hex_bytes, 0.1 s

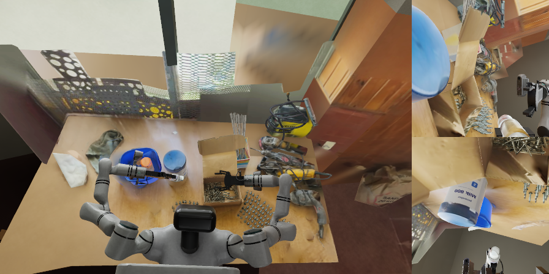R 86 1144 456, -94 32 13, -4 27 -96, 63. L -143 1166 481, 95 31 -1, 30 -92 -25, 34. Camera 1419, 2 85 53, 100 -2 0

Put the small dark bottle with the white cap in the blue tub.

7FA80180480080080000F82373472C94F7C8803FFF
